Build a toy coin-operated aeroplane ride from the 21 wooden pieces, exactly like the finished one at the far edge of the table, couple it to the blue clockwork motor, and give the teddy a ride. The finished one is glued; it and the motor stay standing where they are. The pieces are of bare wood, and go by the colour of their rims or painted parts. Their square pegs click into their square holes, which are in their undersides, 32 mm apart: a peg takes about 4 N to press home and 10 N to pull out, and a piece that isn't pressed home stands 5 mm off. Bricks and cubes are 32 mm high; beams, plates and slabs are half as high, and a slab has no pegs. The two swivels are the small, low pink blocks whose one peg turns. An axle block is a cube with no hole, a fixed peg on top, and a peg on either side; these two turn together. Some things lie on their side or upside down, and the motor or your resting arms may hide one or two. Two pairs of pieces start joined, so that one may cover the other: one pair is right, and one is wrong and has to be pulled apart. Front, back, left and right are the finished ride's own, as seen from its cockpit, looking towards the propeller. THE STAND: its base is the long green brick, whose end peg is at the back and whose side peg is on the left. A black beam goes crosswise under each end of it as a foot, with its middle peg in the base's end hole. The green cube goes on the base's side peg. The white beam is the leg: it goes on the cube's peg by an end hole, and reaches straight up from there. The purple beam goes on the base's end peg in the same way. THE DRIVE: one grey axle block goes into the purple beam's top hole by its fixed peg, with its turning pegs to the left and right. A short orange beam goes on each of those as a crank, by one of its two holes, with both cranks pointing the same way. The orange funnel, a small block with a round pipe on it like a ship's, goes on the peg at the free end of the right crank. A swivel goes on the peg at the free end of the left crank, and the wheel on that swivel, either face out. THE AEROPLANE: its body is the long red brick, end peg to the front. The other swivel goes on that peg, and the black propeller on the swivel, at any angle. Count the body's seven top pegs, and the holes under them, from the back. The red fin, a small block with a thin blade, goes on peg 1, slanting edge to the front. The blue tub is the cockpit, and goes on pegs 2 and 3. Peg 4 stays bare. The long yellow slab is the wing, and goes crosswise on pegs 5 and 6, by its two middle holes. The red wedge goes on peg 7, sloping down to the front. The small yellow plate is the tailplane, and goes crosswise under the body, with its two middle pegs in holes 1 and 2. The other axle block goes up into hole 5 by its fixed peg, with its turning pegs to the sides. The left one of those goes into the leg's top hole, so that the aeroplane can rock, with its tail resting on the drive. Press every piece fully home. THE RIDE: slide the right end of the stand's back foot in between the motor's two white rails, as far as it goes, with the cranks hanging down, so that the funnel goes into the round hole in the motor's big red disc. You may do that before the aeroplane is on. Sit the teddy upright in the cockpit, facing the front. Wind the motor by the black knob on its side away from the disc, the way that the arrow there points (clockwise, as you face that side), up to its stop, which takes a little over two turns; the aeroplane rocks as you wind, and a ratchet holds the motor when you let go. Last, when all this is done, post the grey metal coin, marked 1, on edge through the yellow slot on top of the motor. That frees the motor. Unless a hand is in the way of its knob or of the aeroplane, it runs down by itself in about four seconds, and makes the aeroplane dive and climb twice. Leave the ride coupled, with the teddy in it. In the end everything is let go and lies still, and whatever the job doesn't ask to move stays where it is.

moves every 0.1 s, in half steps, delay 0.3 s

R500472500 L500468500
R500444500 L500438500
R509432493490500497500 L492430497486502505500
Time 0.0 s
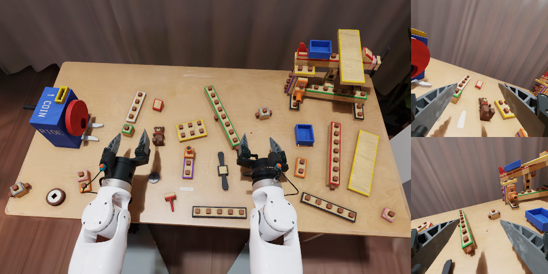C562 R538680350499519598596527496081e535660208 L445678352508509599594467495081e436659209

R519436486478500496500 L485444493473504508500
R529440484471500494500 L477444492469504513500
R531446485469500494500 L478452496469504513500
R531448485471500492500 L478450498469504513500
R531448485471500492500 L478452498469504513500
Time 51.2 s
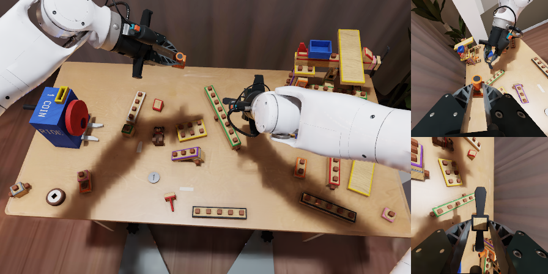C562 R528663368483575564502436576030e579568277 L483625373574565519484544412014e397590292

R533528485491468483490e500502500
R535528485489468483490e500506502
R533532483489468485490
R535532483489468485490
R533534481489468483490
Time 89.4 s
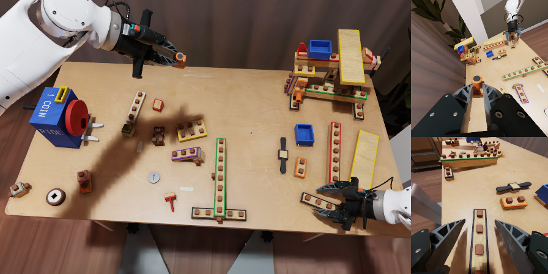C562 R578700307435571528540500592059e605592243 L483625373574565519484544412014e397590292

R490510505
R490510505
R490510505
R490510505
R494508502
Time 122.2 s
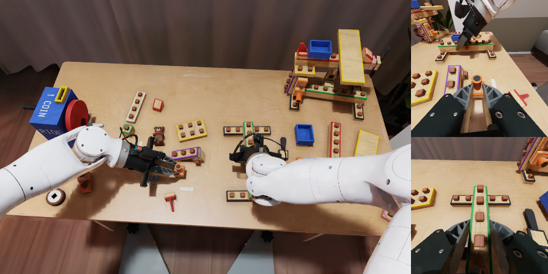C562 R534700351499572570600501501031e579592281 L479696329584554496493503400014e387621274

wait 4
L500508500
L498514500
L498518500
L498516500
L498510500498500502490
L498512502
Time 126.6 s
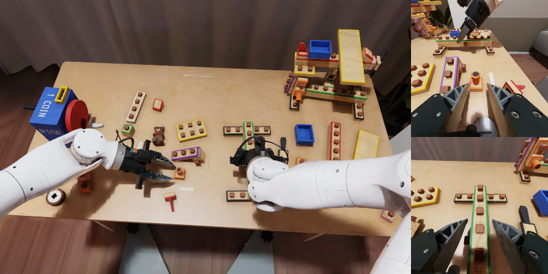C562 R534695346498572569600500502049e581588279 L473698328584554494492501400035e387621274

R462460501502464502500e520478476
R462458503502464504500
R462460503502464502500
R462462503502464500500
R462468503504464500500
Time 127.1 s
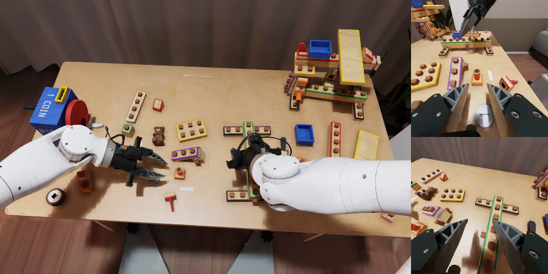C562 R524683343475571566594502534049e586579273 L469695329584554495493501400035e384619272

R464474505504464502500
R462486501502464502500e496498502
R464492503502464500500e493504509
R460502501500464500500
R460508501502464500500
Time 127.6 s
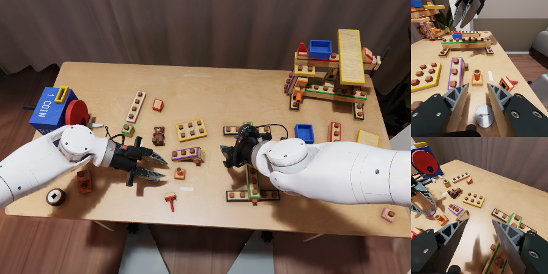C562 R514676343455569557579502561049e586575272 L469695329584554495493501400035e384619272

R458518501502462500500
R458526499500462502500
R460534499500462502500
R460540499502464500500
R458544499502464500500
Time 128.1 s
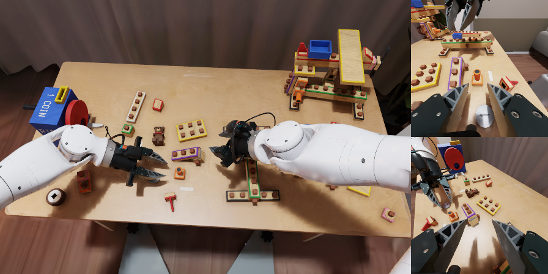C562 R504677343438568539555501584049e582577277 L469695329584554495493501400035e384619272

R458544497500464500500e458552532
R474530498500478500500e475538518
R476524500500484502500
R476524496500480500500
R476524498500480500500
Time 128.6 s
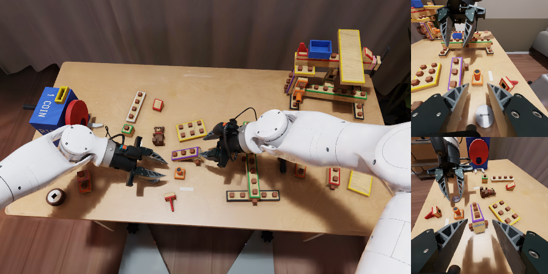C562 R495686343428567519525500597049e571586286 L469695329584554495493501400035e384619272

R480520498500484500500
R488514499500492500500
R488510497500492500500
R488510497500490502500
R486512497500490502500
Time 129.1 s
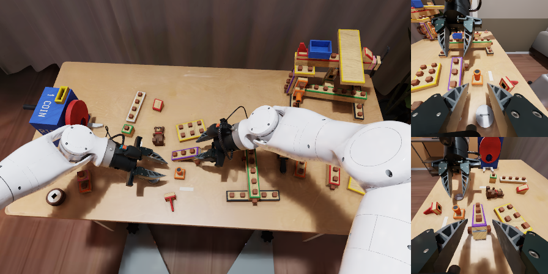C562 R491691343426567509512500599049e566591289 L469695329584554495493501400035e384619272

R486514497500490500500
R486512497500490500500
R490506497500494500500
R496504496
R496502496
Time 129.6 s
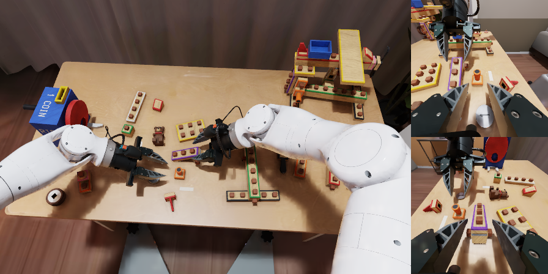C562 R489693343425566504505499600049e562595290 L469695329584554495493501400035e384619272

R496502496
R498502498
hold
hold
hold
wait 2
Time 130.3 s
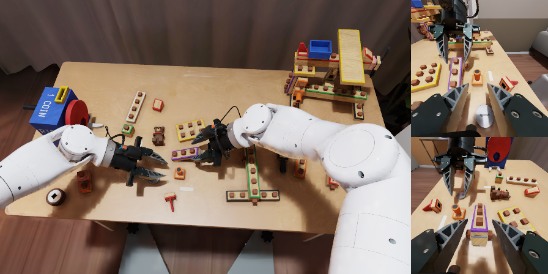C562 R488694343425566503503499600049e560596291 L469695329584554495493501400035e384619272

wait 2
R484512499
R472524498
R470524496498500500500
R476520500
R480516502
R484516499
R488512499
R490508501
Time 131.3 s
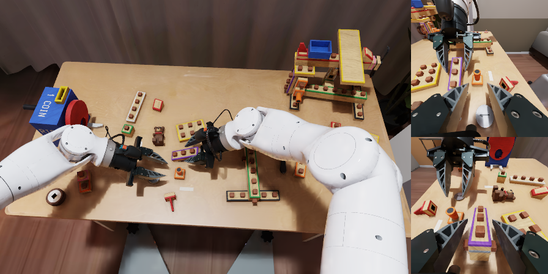C562 R482698343425566502502500600049e556600292 L469695329584554495493501400035e384619272

R490508503
R490510503
R488510501
R492506501
R496502502498502502460
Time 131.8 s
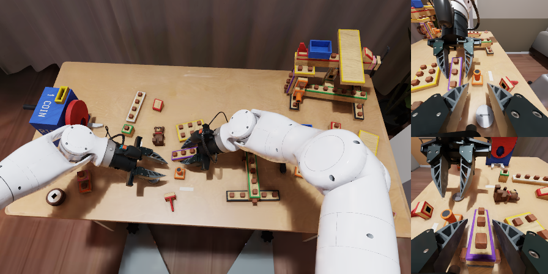C562 R479701343425566502502500600049e554602292 L469695329584554495493501400035e384619272

R500500502500502502460
R500502500500502500464
R502500500500502500470
R502500502500500500470
R502500502500500500470
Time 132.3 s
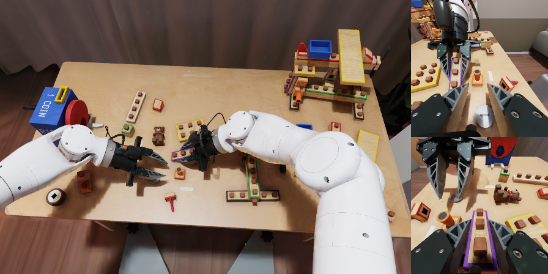C562 R478702343425566502503500600031e553604292 L469695329584554495493501400035e384619272

hold
hold
hold
hold
R500474500
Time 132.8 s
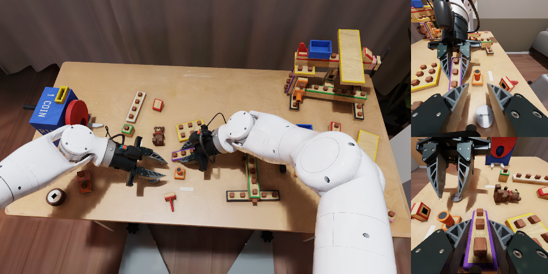C562 R478702343425566502503500600031e554602292 L469695329584554495493501400035e384619272

R502448498
R513438491507490493490
R524444480515480487490
R530448471517472483490
R532450469517472483490
R532450469519472482490e523432486
R531450467519470482490e525434484
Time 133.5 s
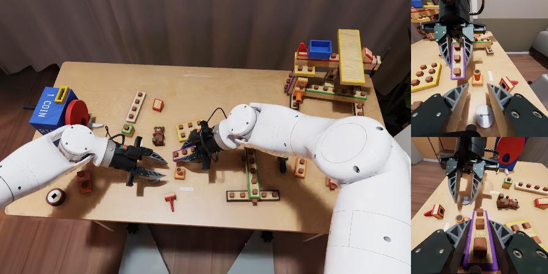C562 R481692338429570499493495600031e557591292 L469695329584554495493501400035e384619272

R530448469519472484490
R529450467519472484490
R531454467519472482490
R529454467519470482490
R531458467519470482490 L523492490500500500524
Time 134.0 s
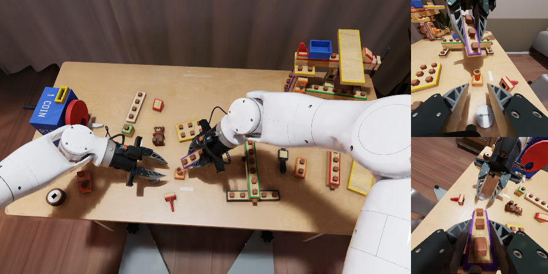C562 R489681329442581493465483592031e562574289 L469695329584554495493501400035e384619272

R531464467519472482490 L546482478498500500524
R528474472517476485490 L562482469498500498514
R522482476513478487490 L562490469
R520486478511480489490e509476483 L559496467498500498500
R520490478513480489490e509480483 L563504463496500498500
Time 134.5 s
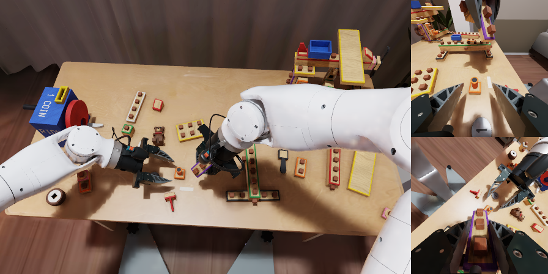C562 R497671319459591494438476575030e563558282 L477692326584553495494501400058e384619272

R518494476513482489490 L563508465498498498500
R518494476511482489490 L565510461498498496500
R520500476511480487490 L563518461498498496500
R522504476513480487490 L563526463498496498500
R520504476511480489490 L559526465e523538492
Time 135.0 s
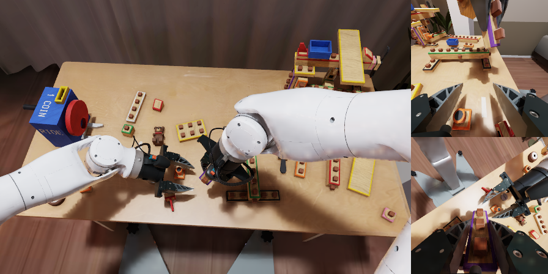C562 R502670313469595498424477560030e563552278 L493692319586552497496500400059e387622273

R524510472513476487490 L555528465500498498500e525542490
R527516468517474483490 L556532469500494496500
R529520459516472481490 L532524475
R529520459517470483490 L509510487
R531522461517470483490e484490499 L496504500
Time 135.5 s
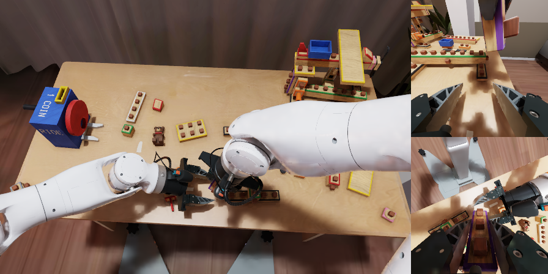C562 R508672308479598504412480543030e562548276 L506698313586550500500501400059e392629273

R529520463515472483490 L498504500
R516512473509482489490 L498504500
R514510479507486491490 L496504500
R517510483509484491490
R516512481507486491490
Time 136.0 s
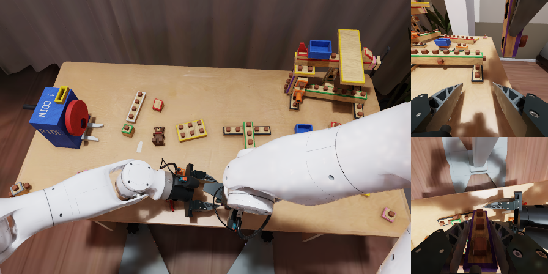C562 R515677299492599515402489518030e557545276 L509699311587550500500500400059e394631272

R513510483507488491490
R505506490503492494490
R505504490502494496490
R507504491504492496490
R509506489505492494490
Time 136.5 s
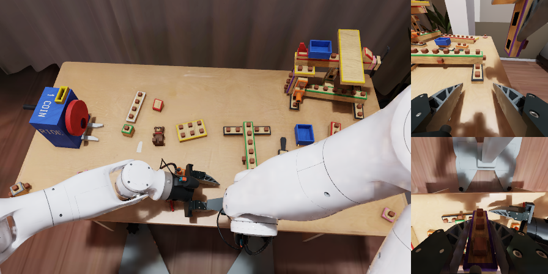C562 R518679295496598521400495506030e553544277 L509700311587550500501500400059e394631272

R509508489505492494490
R507506489504492496490
R505504494
hold
hold
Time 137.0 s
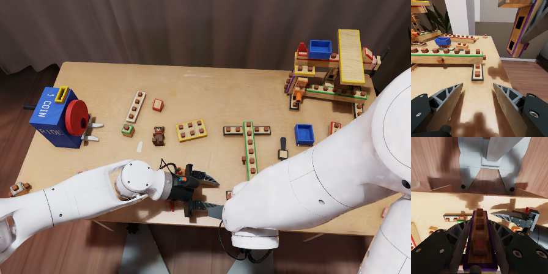C562 R520680293499597525400499499030e549544278 L509700311587550500501500400059e394631272

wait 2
L518508503
L532516503502500498500
L536516499
L528516496
L524512498
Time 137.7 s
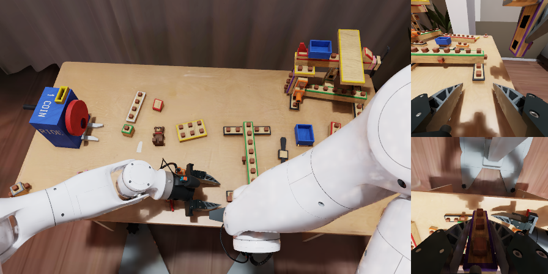C562 R520681293499597525400499499030e549544278 L510701312587550501501500400059e395632273

L522510498
L518508499
L514506497
L514506497
L514506497
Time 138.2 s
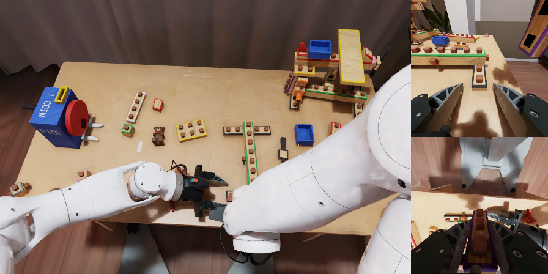C562 R520681293499597525400499499030e549544278 L516704312587549501501501400059e400635274

L516506497
L512504497
L508502497502500498460
L504500498502500498460
L502502496500500500460
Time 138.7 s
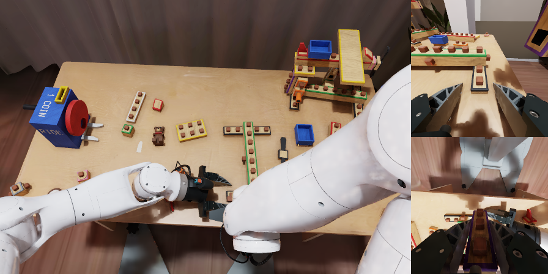C562 R520681293499597525400499499030e549544278 L519706312587549501501501400059e402637275

L502500498500500500469
L502500498500500500469
L502500498500500500469
hold
hold
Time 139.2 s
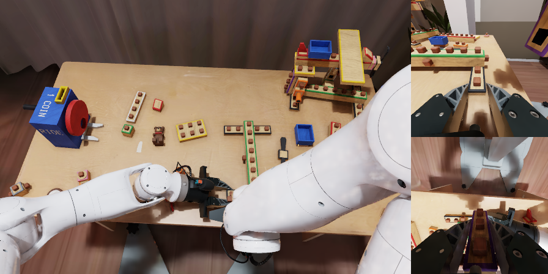C562 R520681293499597525400499499030e549545278 L519706312587549502501502400031e403637275

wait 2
R510512505
R523524510
R531530513
R531530513500504500490
R529530514
R529530514
R531530513
R529528512
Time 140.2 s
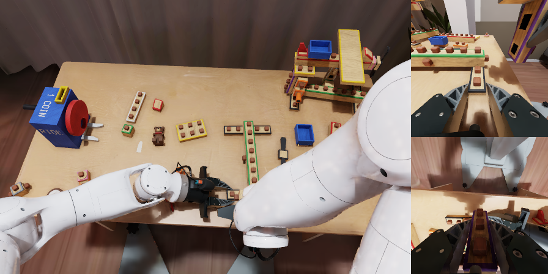C562 R525686295499597526400499499030e550548281 L519706312587549502501502400031e403637275

R519518506
R515514507502502500490
R515514507
R514514505
R512512505
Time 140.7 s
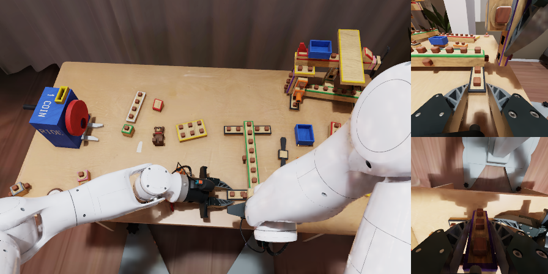C562 R532693299499596526400499500030e551554284 L520706312587549502501502400031e403637275

R508508505
R507506509
R505504514
R503504514500502500490
R503502508
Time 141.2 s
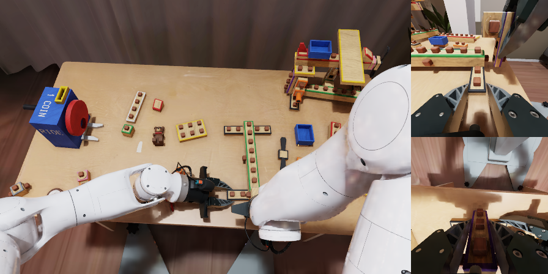C562 R534695300499596526400499500030e552556285 L520706312587549502501502400031e403637275

hold
hold
hold
R500500500498498500490
R500500502
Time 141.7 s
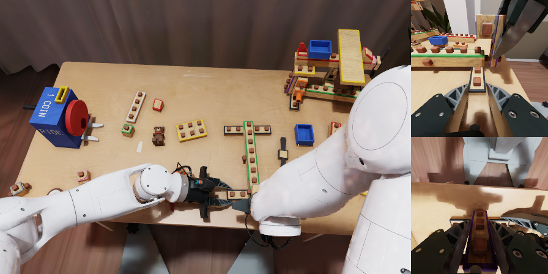C562 R535696302499596527400499500030e552556285 L520706312587549502501502400031e403637275

R501500508
R501500510
R499500510
R499500510
R499500512
R499498516
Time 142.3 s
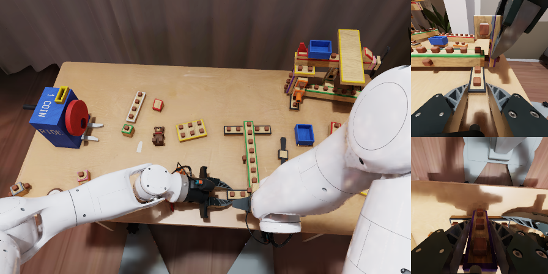C562 R535696303499597525400499500030e552556285 L520706312587549502501502400031e403637275

R499498514
R499498512
R499498512
R499498512
R499496512
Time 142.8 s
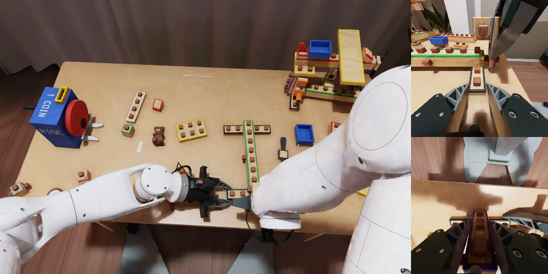C562 R535696303499597524400499500030e552556285 L519706312587549502502502400031e403637275

R499496510
R499498508
R499498508
R499498508
R499498508
R499496508
R499496508
R499498508
R499498508
R499498508
R498496502
R498496496
R499496492504500498490
R499498492
R497500488
R497500490 L499500506
R497500490 L499500506
R497502492 L499500506
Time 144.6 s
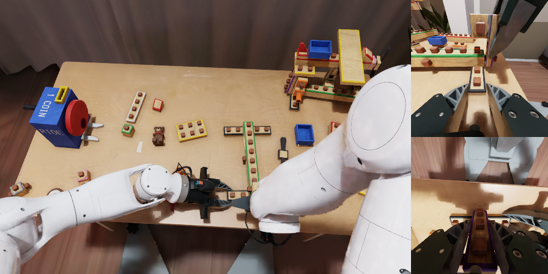C562 R535696304501596527400501500030e552556285 L520706311587549501501501400031e403637275

R497502492 L499500506
R497502492 L498500504
R497502492 L498500504
R498502494 L498500504
R498500496
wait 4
R498500500
R496500502498502498490
R496500504
R497500506
R507500509
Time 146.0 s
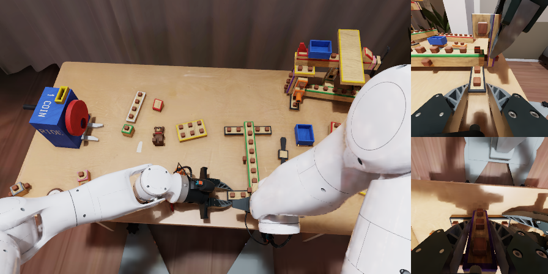C562 R535696303501596526400501500030e552556285 L520706311587549501501501400031e403637275

R507500511
R507500515
R507500517
R507498517
R508498519 L502500496
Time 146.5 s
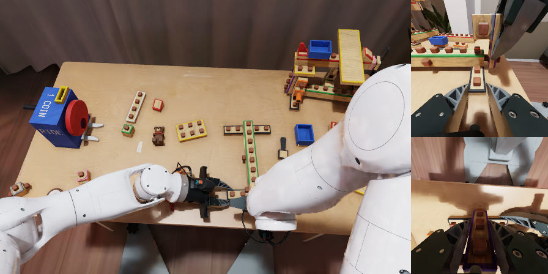C562 R533696303501597525400501500030e551556285 L520706312587549502501502400031e403637275

R508498519 L502500496
R507498517 L502500496
R507498517 L502500496
R507496517 L502500496
R507496517 L502500496
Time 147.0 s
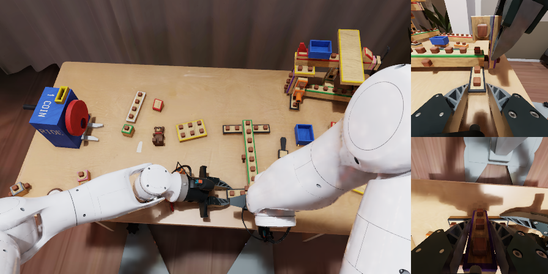C562 R533696304501597524400501500030e551556285 L519706312587549502502502400031e403637275

R507496517 L502500496
R507496517
R507498515
R507498515
R507496515
R507496515
R507496515
R507496515
R508498503506500500490
R509498491506496501490
R509498491
R506498500
R502500506 L498500504
R505502508 L498500504
R505502508 L498500504
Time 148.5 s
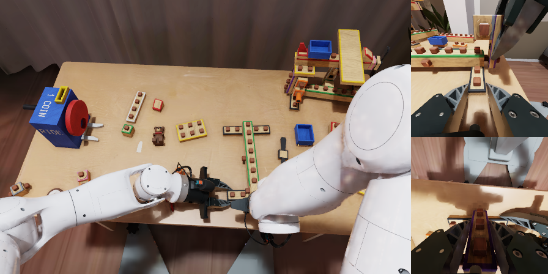C562 R534696303499597526400499498030e551556285 L520706311587549501501502400031e403637275

R507502507
R509500507
R509500507
R511498507
R511496509
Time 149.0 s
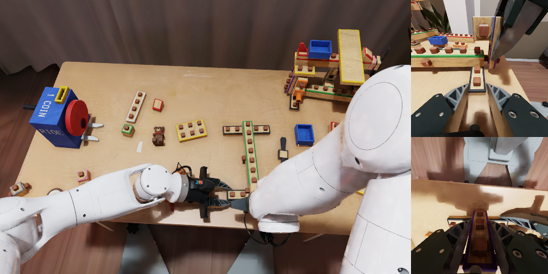C562 R534696303499597526400499498030e552556286 L520706311587549502501502400031e403637275

R511496509
R509494509
R507494509
R505494510
R505496510
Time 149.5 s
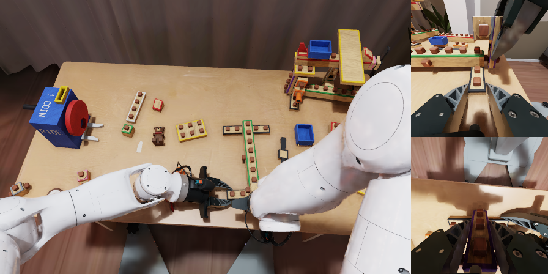C562 R534696303499597526400499498030e552556285 L520706312587549502501502400031e403637275

R503496510
R501498510
R501500510
R501500510
R503500512
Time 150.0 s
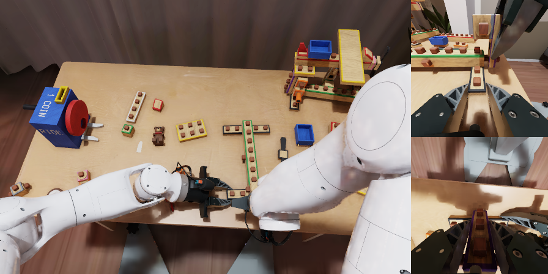C562 R534696303499597525400499498030e552556285 L519706312587549502501502400031e403637275

R505502512
R507500515
R508498519
R508496519
R507496517
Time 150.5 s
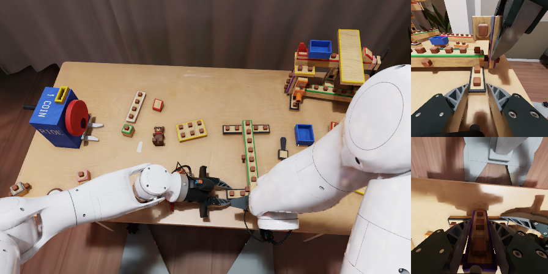C562 R534696303499597525400500498030e551556285 L519706312587549502502502400031e403637275

R507496517
R507496517
R507496517
R507496517
R507496517
R507496517
R507496517
R507496517
R507496517
R507496517
R507496517
R507496511
R506496505
R508496501
R508496495
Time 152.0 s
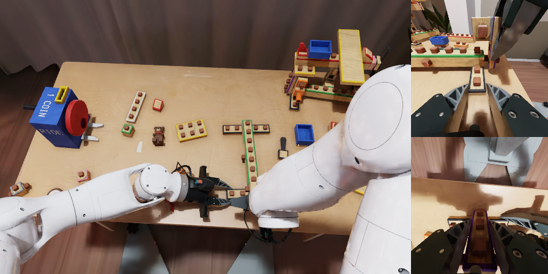C562 R534696304499597524400499498030e551556285 L519706312587549502502502400031e403637275

R507498491
R507498489
R507500491
R508500495
R508500499
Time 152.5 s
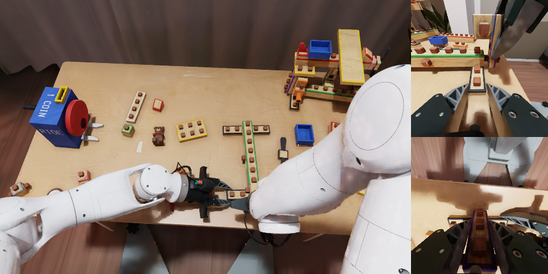C562 R534696303499596527400499498030e552556285 L519706311587549502501502400031e403637275

R508500497
R508500497
R508500497
R504500500
hold
hold
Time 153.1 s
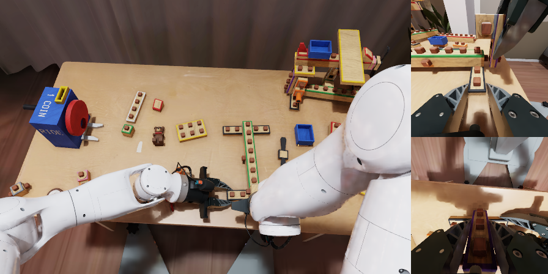C562 R534696302499596527400500498030e552556285 L519706311587549502501501400031e403637275

hold
R504502498
R506502496500502500490
R504502496
hold
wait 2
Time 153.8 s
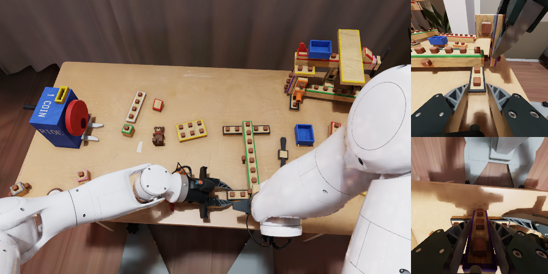C562 R535696302500596527400500499030e552556285 L519706311587549502501501400031e403637275

R498502500
R498502502
R498500504
R498500504
R499500506
R497500510
R497500512
R497500510
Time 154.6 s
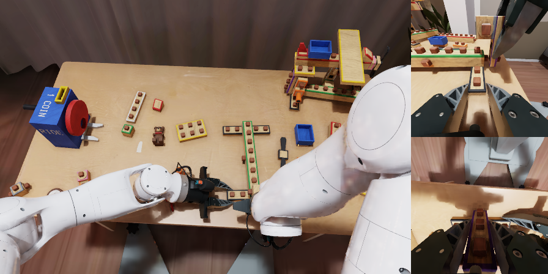C562 R535696302500596527400500499030e552556285 L519706311587549502501501400031e403637275

R497498512
R497498514
R497498512
R499498510
R499498508 L502500496
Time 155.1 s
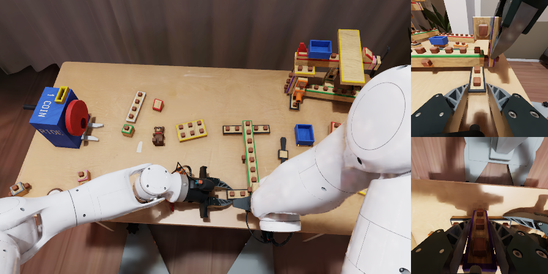C562 R535696303500597526400500499030e552556285 L519706312587549502501502400031e403637275

R499498508
R499498510
R499498510
R499498508
R499498508
R499498508
R499498508
R499498508
R499498508
R499498508
R498498502
R498496496504500498490
R497496492
R497498492
R497500492
R498500494 L498500504
R498500494 L498500504
